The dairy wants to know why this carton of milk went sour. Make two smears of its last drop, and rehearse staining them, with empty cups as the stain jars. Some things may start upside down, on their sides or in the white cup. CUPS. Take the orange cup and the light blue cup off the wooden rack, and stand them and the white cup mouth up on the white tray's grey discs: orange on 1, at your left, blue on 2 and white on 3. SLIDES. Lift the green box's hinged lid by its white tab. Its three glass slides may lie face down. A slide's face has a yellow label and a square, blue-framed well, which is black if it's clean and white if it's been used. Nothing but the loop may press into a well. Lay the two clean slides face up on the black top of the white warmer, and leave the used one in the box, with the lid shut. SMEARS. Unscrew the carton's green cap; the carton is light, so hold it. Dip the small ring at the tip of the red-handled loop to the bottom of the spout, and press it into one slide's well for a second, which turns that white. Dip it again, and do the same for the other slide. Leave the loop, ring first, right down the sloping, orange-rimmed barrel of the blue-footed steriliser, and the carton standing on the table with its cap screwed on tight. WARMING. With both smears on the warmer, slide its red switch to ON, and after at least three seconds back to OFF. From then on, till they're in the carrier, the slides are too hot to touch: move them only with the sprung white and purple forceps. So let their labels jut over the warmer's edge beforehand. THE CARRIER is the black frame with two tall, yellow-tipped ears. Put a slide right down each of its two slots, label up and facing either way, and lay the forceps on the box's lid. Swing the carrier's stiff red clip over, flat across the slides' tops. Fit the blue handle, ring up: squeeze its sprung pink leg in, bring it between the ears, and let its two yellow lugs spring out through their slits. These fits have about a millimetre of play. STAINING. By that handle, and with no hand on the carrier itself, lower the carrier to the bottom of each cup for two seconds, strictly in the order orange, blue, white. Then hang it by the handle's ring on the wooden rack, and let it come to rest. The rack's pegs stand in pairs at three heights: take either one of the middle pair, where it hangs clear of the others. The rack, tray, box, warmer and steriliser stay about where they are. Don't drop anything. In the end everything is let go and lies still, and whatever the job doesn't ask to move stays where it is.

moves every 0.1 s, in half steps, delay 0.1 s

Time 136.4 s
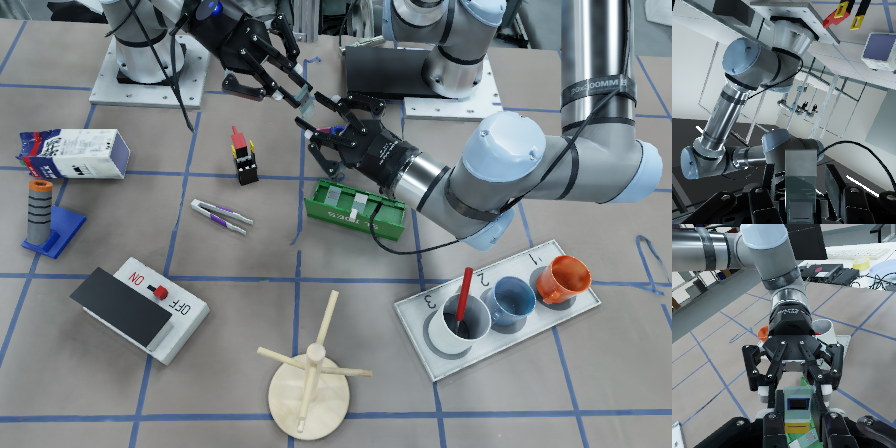C559 R498615371579548462443536426025 L499622373421499561443536426045

L520502482
L519502484
L517502485
L513502488
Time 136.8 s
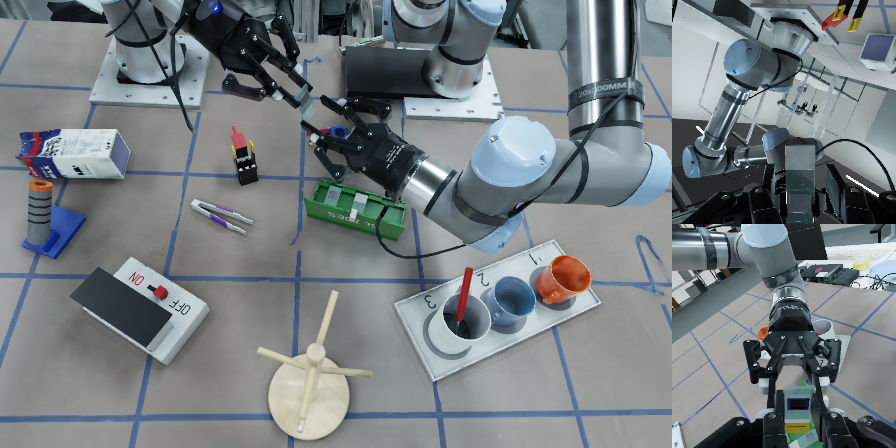C559 R498615370579548462443536426025 L502623372421499561443536426045

L513502488
L513502490
L513502490
L511502489
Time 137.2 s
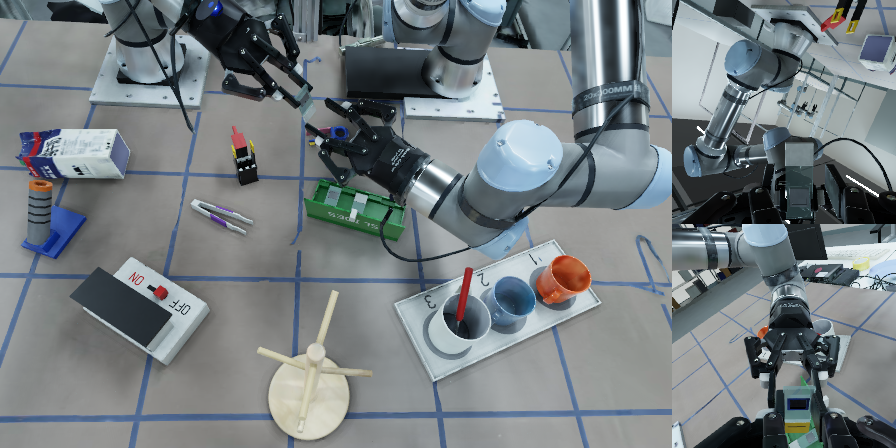C559 R498615370579548462443536426025 L503623371421499561443536426045

L510500491
L510500491
L507500492
L507502492
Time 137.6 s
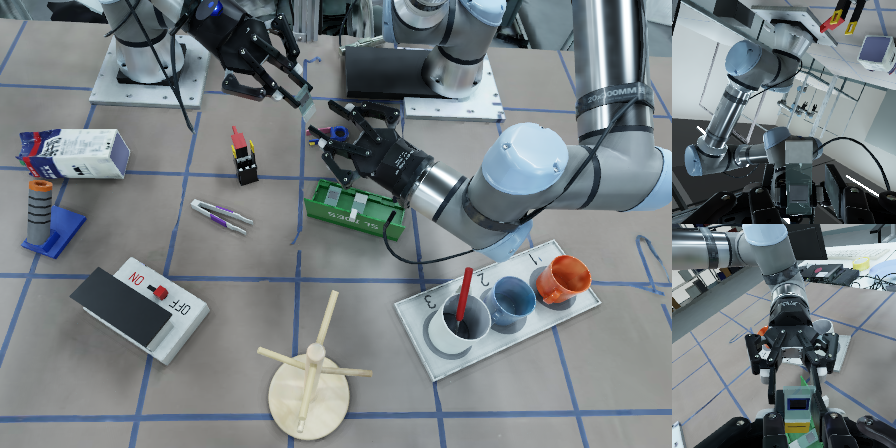C559 R498615370579548462443536426025 L504623370421499561443536426045

L507502492
L507502492
L507502492
L507500492
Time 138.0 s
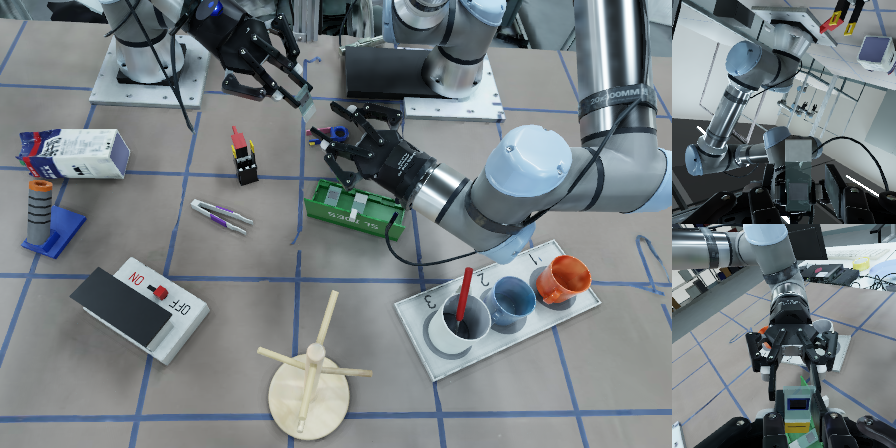C559 R498615370579548462443536426025 L505623369421499561443536426045

L507500492
L507500492
L507502494
L507502494
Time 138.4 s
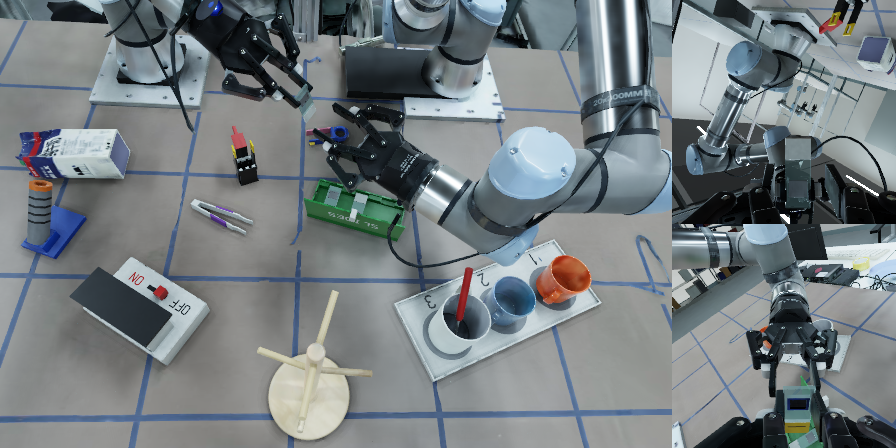C559 R498615370579548462443536426025 L506623368421499561443536426045

L506502496
L504502495
L503500497
hold
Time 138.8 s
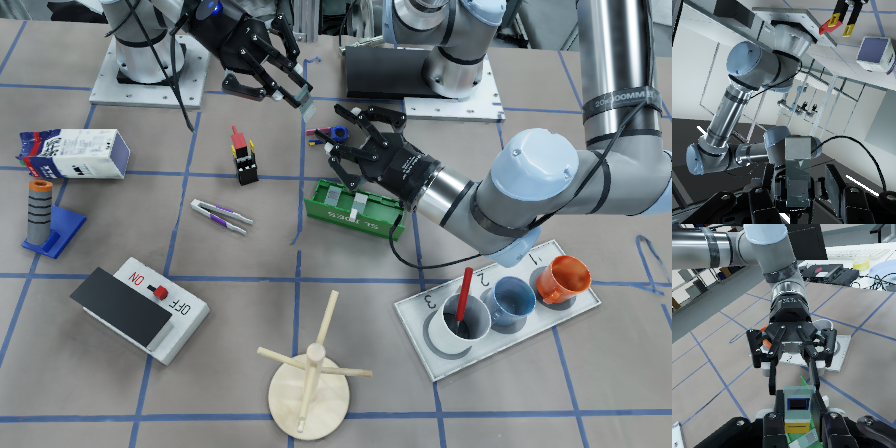C559 R498615370579548462443536426025 L506623368421499561443536426045

hold
R498502493503502499490
R492508477508504501490
R482516452516510504490
R468526423526516506490
R454538394538524508490
R438550368549530513490
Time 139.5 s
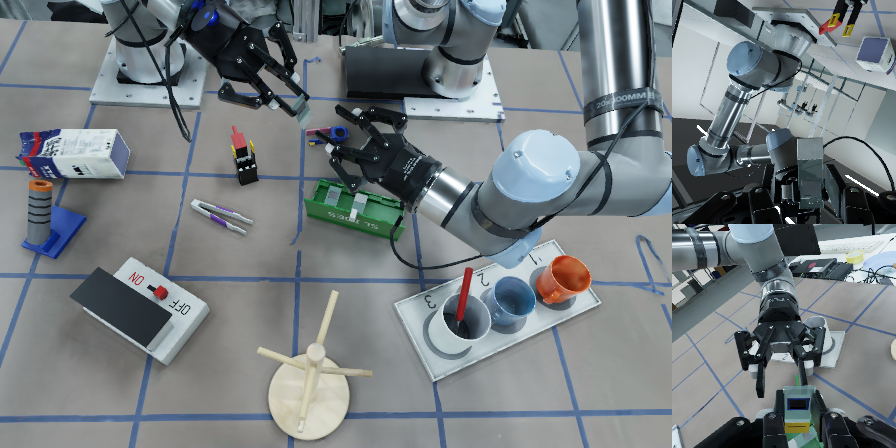C559 R496617366577551462440539431025 L507623368421498561443536426045

R422564349559536515490
R403576337568540518490
R388588333575544521490
R371598337581548523490
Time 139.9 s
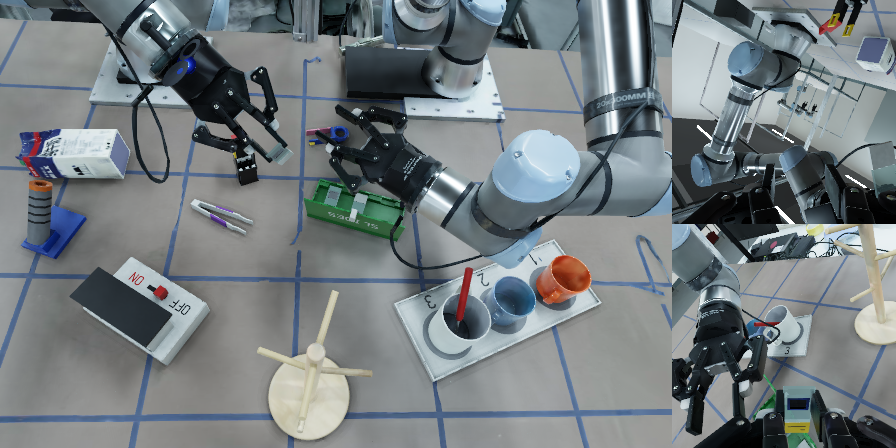C559 R488624348569564466429550450025 L507623368421498561443536426045

R357606345584550527490
R345610359588550528490
R336610377589550531490
R330608396591548532490
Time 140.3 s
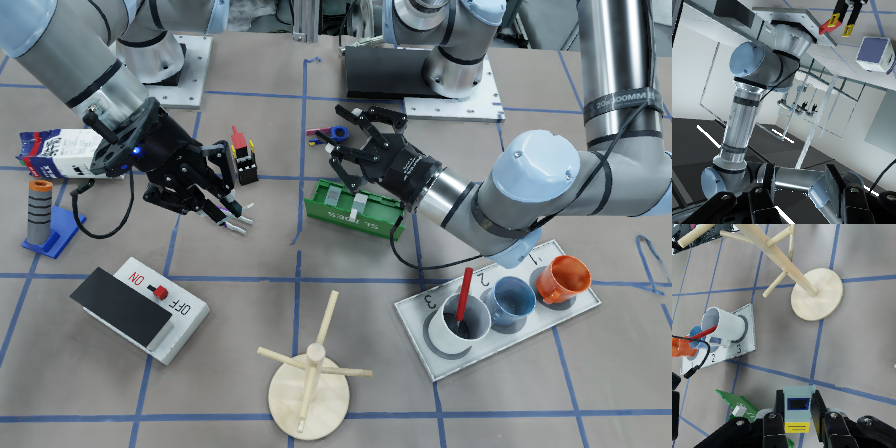C559 R469638327553582481415552489025 L507623368421498561443536426045

R326604418590546533490
R327596438588544533490
R330588457584540533490
R338576475580536532490
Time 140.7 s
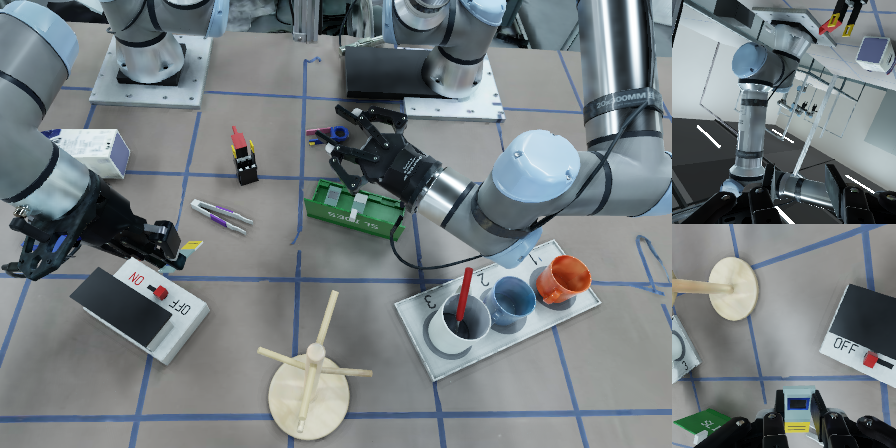C559 R449650317540592505410538523025 L507623368421498561443536426045

R348564487574532529490
R361554497567528526490
R376542503559522525490
R396534508549518522490
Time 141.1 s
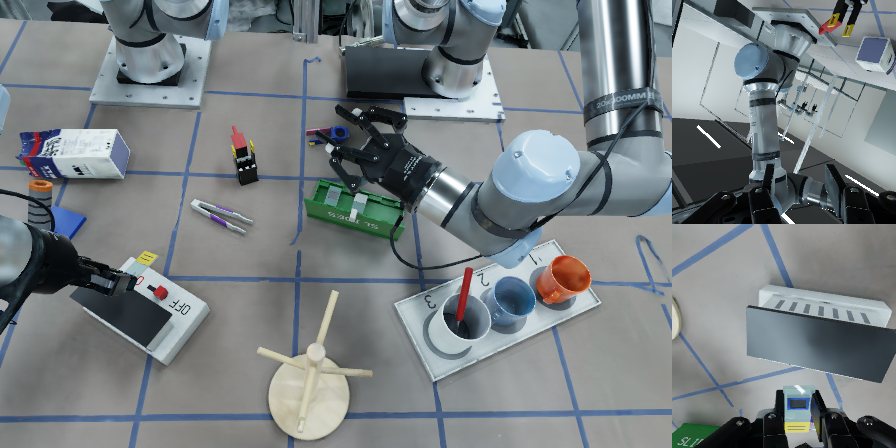C559 R433657316532591526411519542025 L507623368421498561443536426045

R415524509540514518490
R439516508530510512490
R461510506519506507490
R477506504511502504490
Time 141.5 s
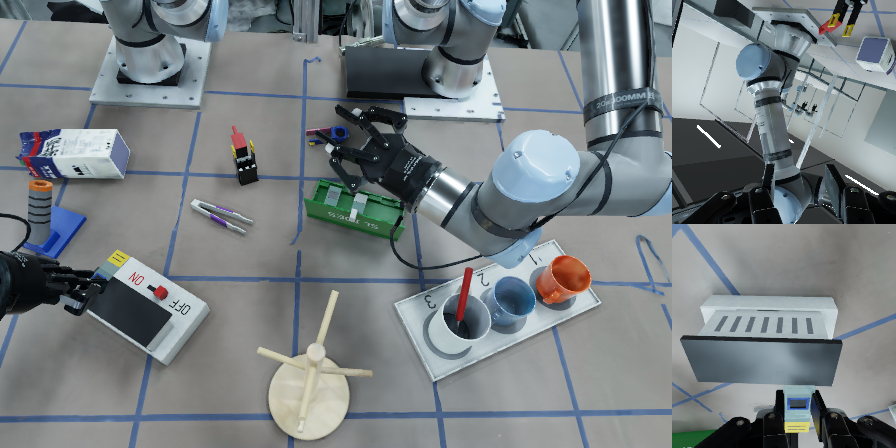C559 R422660317527587541413503550025 L507623368421498561443536426045

R487504501506502502490
R494502500
R496502499
hold
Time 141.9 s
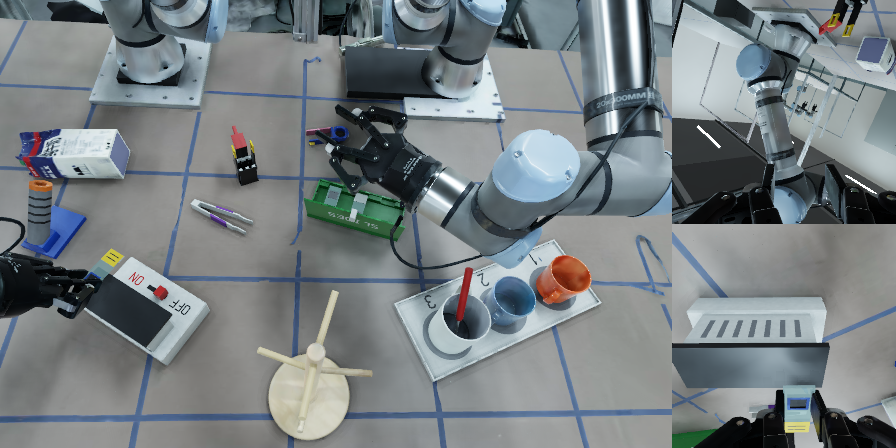C559 R420661317526586543414501551025 L507623368421498561443536426045

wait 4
R500504500
R500510500
R500514500
R499516502
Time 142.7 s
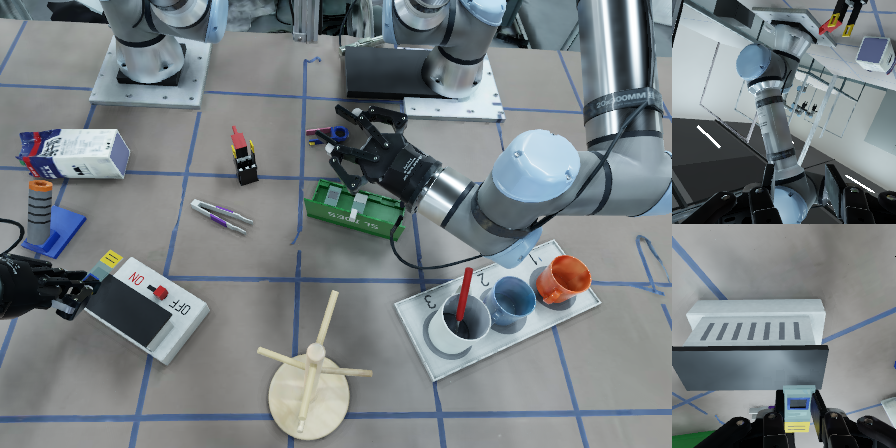C559 R420661317526587543414501551025 L507623368421498561443536426045

R499516502
R499516502
R499514502
R499514502
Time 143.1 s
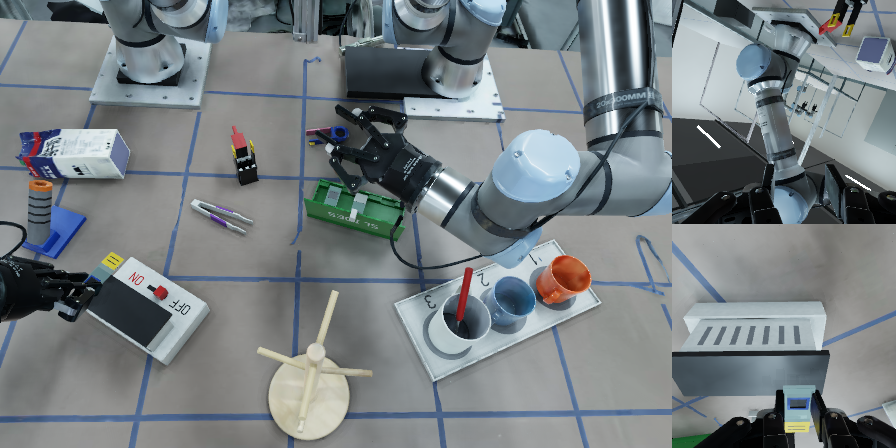C559 R420663317526587543414501551025 L507623368421498561443536426045

R499512502
R499512502
R499510502
R500510500
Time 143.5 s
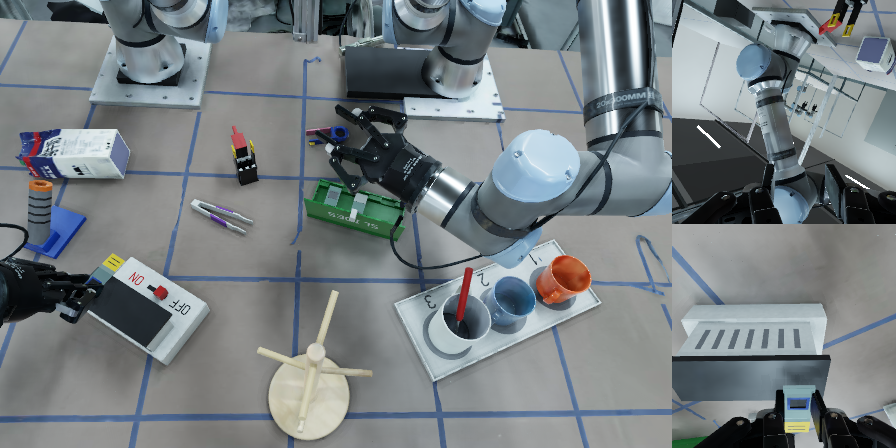C559 R420664317526587543414501551025 L507623368421498561443536426045

R500510500
R502510501
R501510503
R501510503
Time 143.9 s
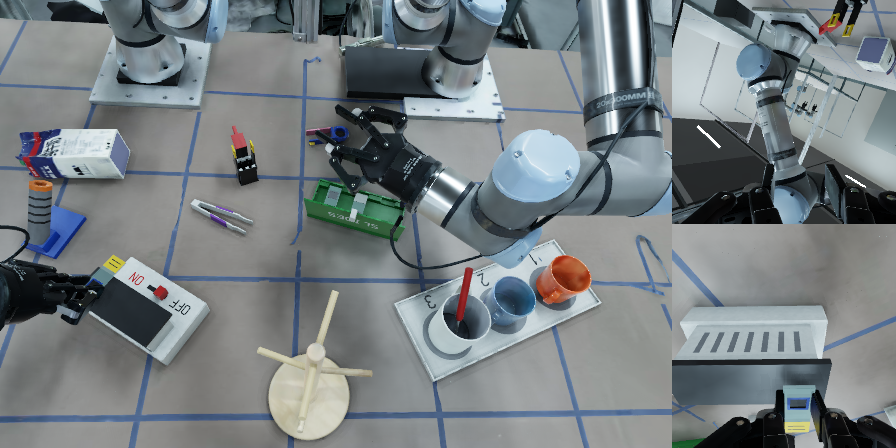C559 R420665316526587543414501551025 L507623368421498561443536426045

R501510503
R501510503
R501510503
R501508503
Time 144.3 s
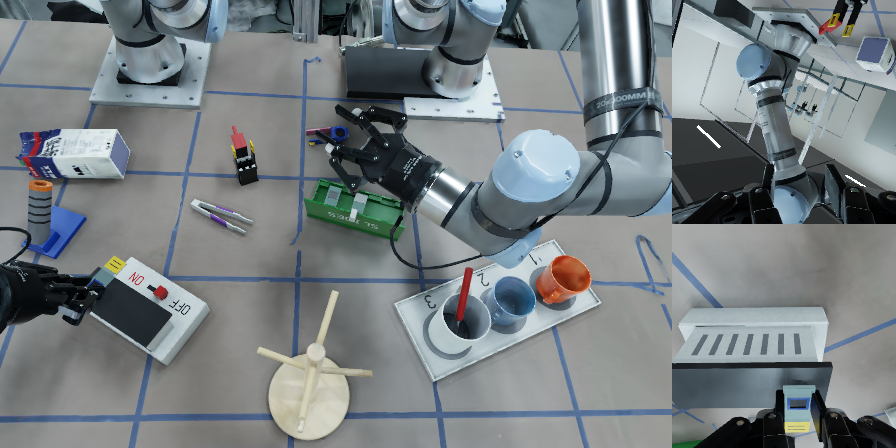C559 R420666317526587543414501551025 L507623368421498561443536426045

R501506503
R499504502
R499504502
hold
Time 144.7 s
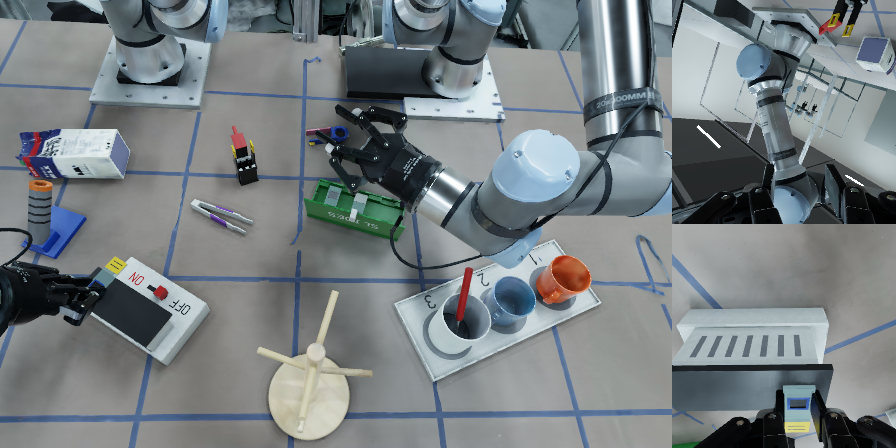C559 R420667317526587543414501551025 L507623368421498561443536426045

hold
hold
R500500500500500500516
R500500500500500500516
R501498498500500500515
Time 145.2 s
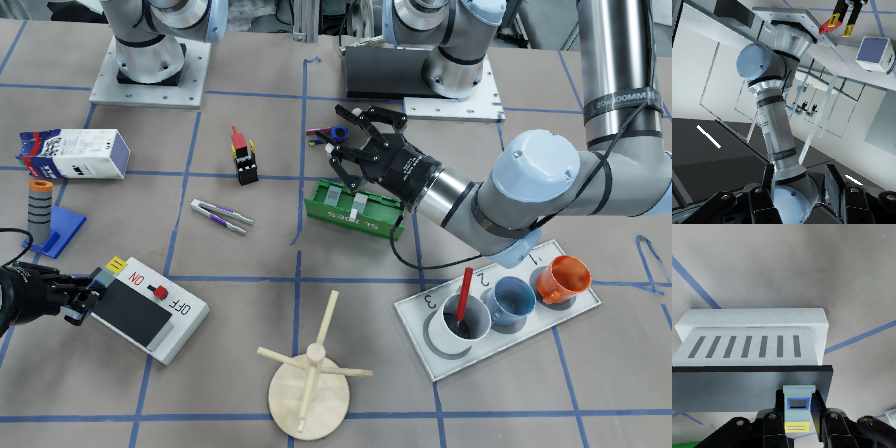C559 R420667317526586543414501551025 L507623368421498561443536426045

R501498498500500500516
R501498498500500500514
hold
hold
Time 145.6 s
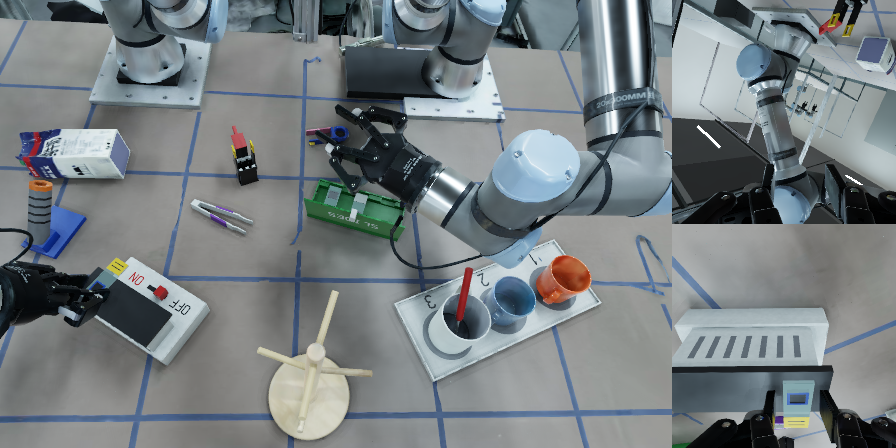C559 R420667317526586543414501551041 L507623368421498561443536426045

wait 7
R499490502
R499476502
R499468502
R500458500
R500452500
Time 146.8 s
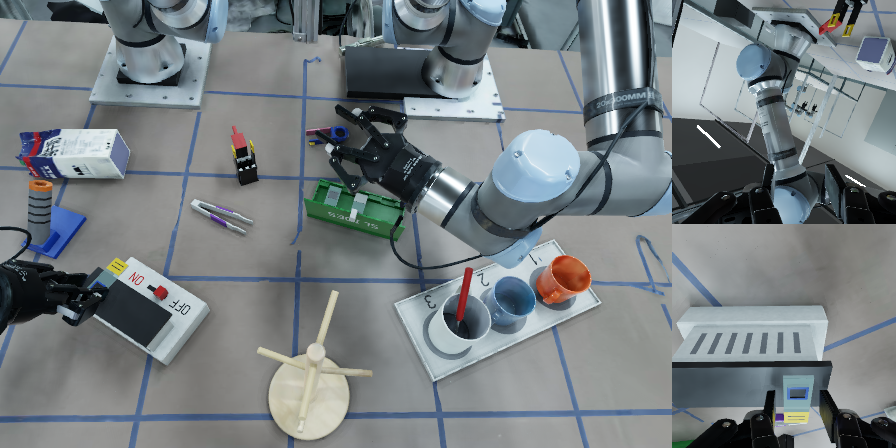C559 R420665317526586543414501551041 L507623368421498561443536426045

R500458500
R500468500
R500478500
R501486498
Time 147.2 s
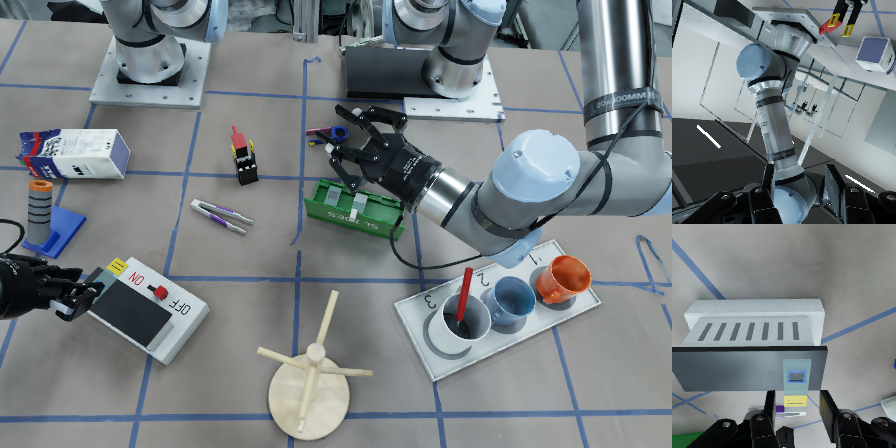C559 R420661317526586543414501551041 L507623368421498561443536426045

R501492498
R501494498
hold
hold
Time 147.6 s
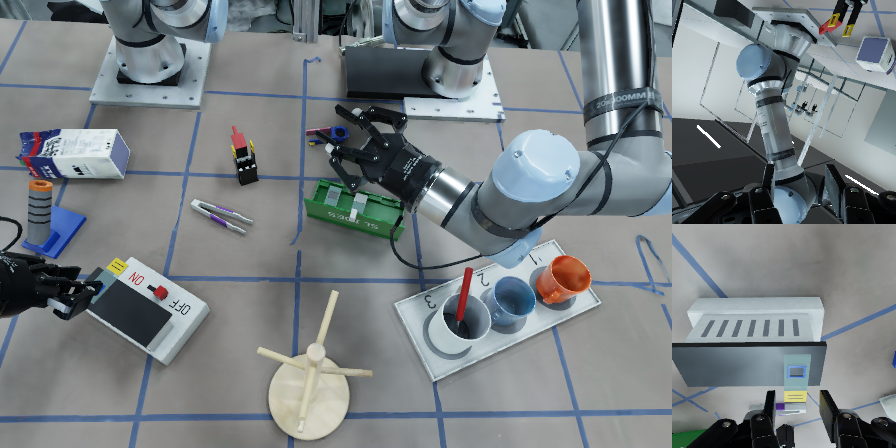C559 R420659317526586543414501551041 L507623368421498561443536426045

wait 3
L499504502
L500510511494504500500
L501522524487510501500
L505538543475518503500
L507556559464526503500
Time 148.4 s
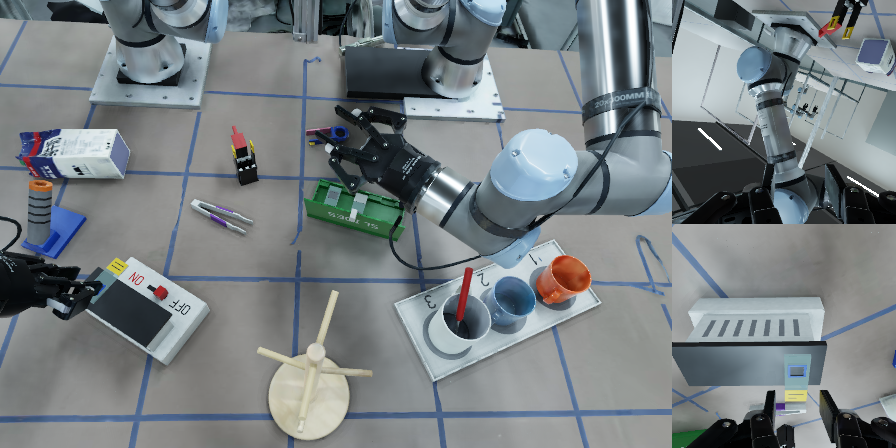C559 R420659317526587543414501551041 L507624369422500562442534427045

L513574572453534505500
L517592582445542504500
L523608584436548505500
L529622585429554504500
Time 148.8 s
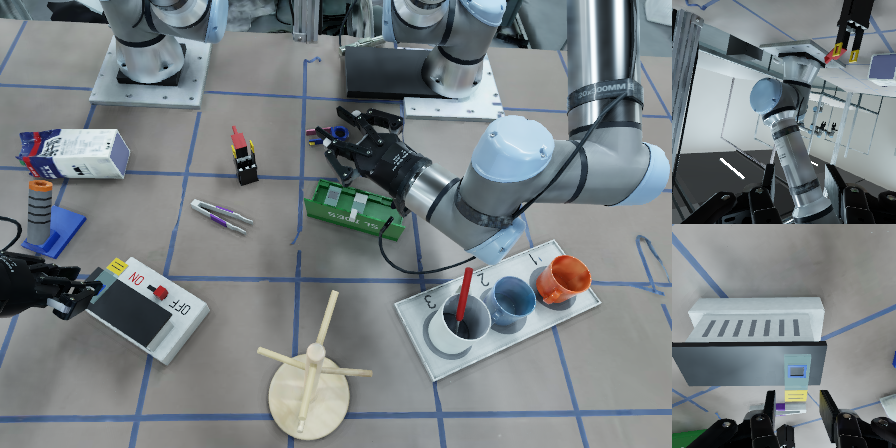C559 R420659317526587543414501551041 L508632377430510571432520430045

L536634577424560502500
L543644566418564500500
L548648551415566499500
L551650535413568498500
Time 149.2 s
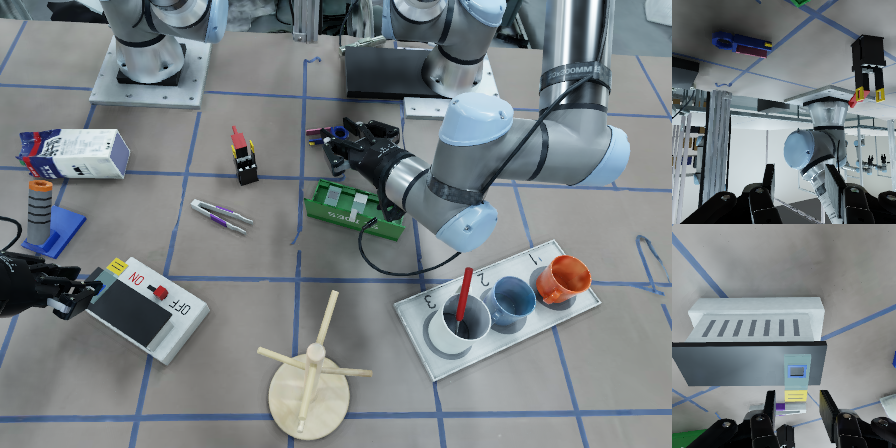C559 R420659317526587543414501551041 L512648386448533579416500445045

L554646517412568495500
L555638498412568493500
L552624482413566491500
L550610466416562488500
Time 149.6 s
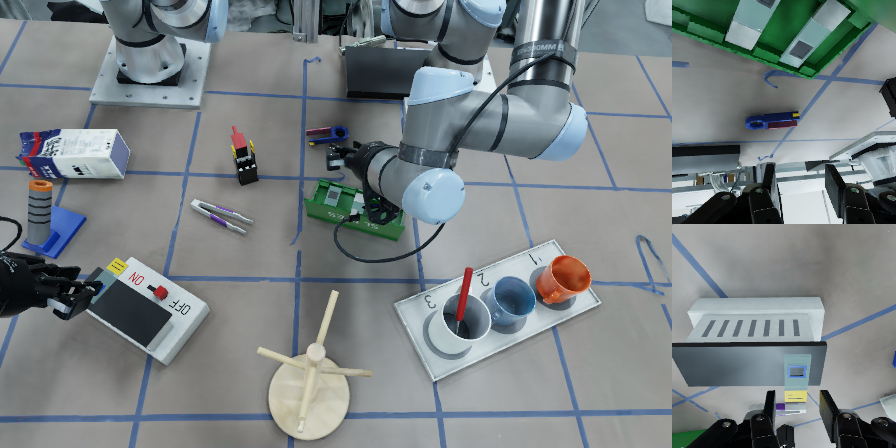C559 R420660317526586543414501551041 L518665390471562573404486474045

L546592454419558487500
L542574448423554487500
L537556444428548487500
L533540444434544487500
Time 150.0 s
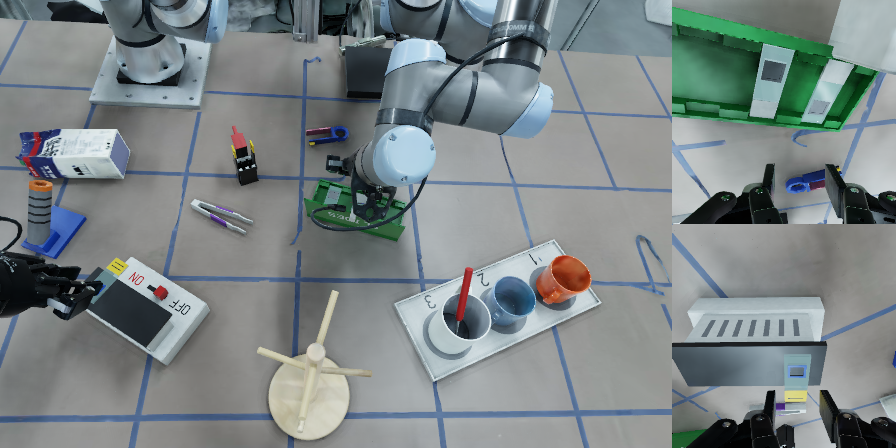C559 R420660317526586543414501551041 L524678384492587549401488507045

L528528446442536488500
L521516452451530489500
L515510461461524491500
L511504472471516493500
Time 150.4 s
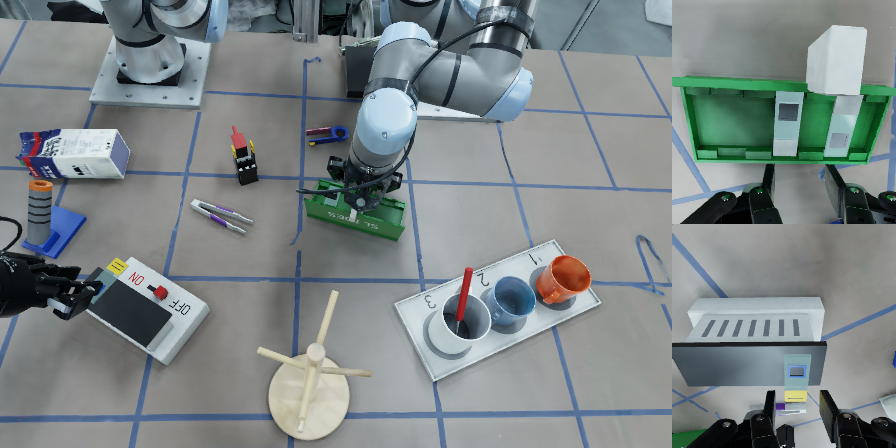C559 R420660317526586543414501551041 L527682379502595530403495522045

L507502481483510495500
L504500491491506496500
L504500495494504498500
hold
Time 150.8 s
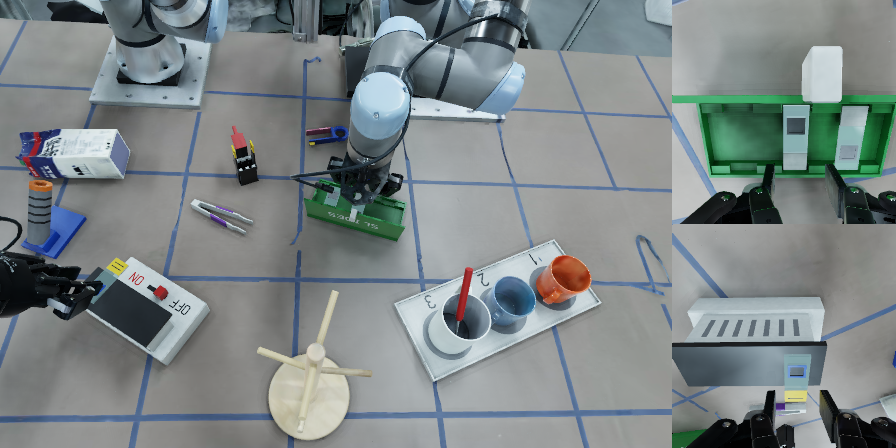C559 R420660317526586543414501551041 L528682376505598521404500527045

hold
hold
hold
hold
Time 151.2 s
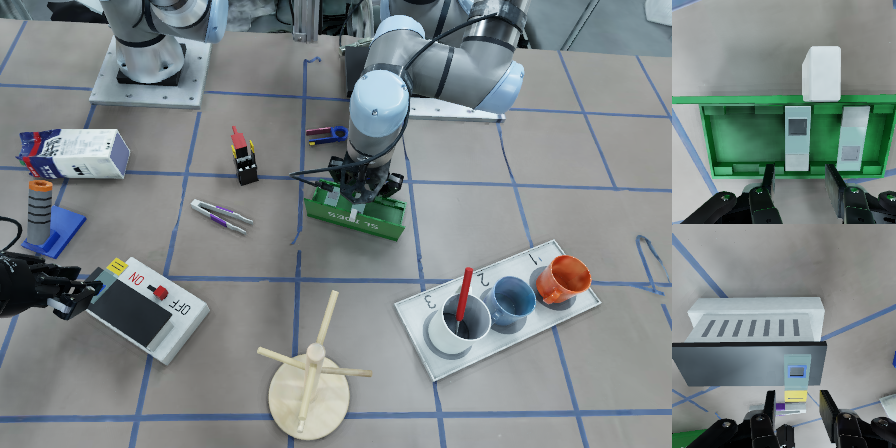C559 R420660317526586543414501551041 L528682376506598520404500528045

L499510502500500500493
L499518504500500500493
L500524504500500500493
L500528504
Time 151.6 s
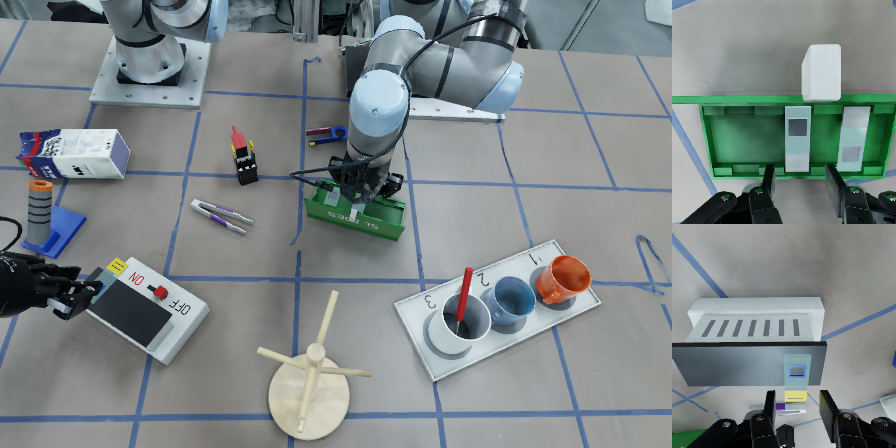C559 R420660317526586543414501551041 L528683376506598519404500528042

L500528504
L500528504
L500526504
L500522504
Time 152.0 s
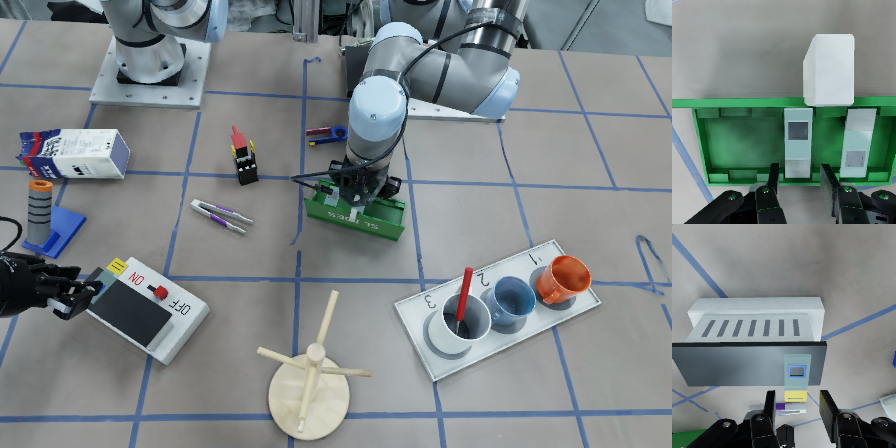C559 R420660317526586543414501551041 L528686376506598519404501528037

L501520503
L501518503
L501516503
L501516503
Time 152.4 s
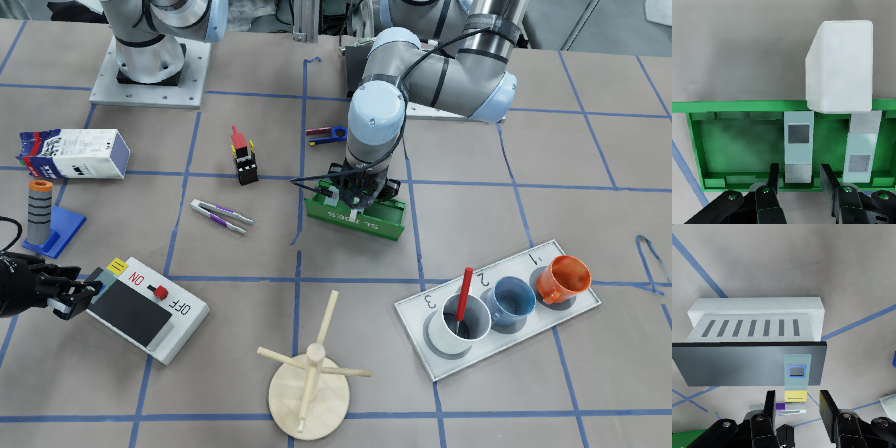C559 R420660317526586543414501551041 L528688377506598519404501528037

L501516503
L501514503
L501514503
L501512503
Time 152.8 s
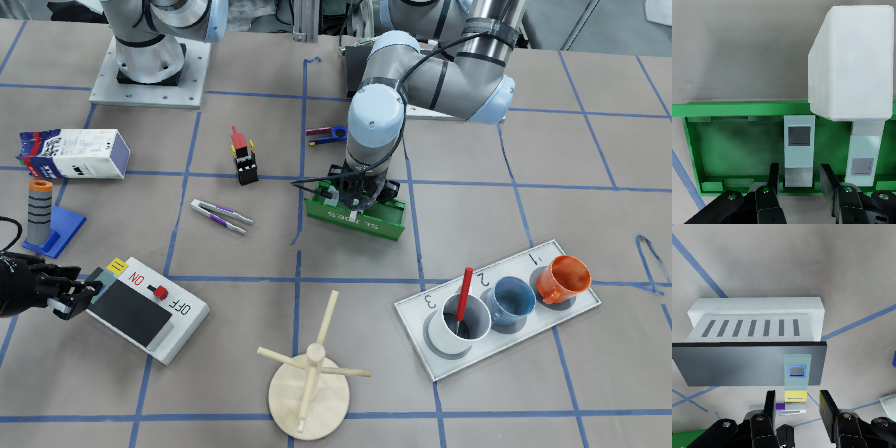C559 R420660317526586543414501551041 L528689377506598519404501528037

L501512503
L501510503
L501510503
L501510503
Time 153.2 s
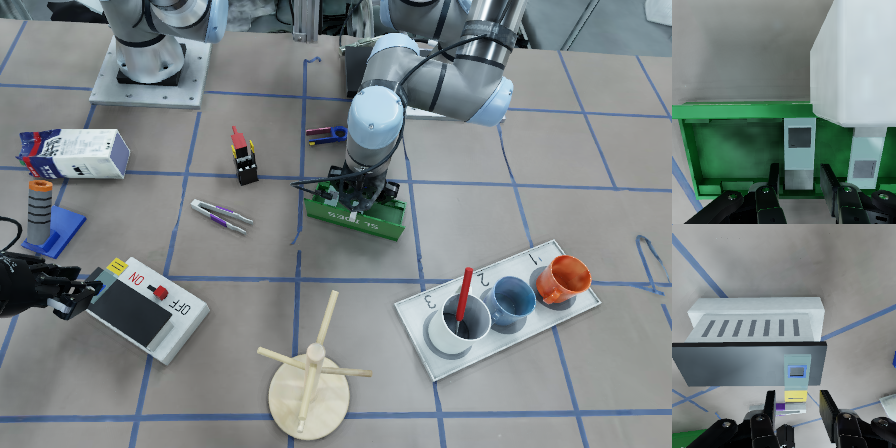C559 R420660317526586543414501551041 L529691377506598519404501528037

L501510503
L501510503
L501510503
L501512503
